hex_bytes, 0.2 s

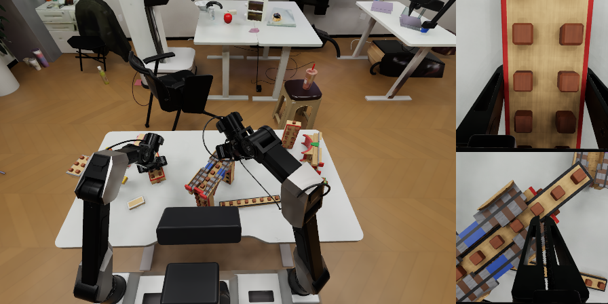R 11 567 467, -23 77 60, 94 1 34, 4. L -330 784 540, -20 87 46, 91 0 40, 63. Camera 804, 1 78 63, 100 -1 0

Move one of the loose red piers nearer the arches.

800800800800800800F857FB80280780D80A805C3E
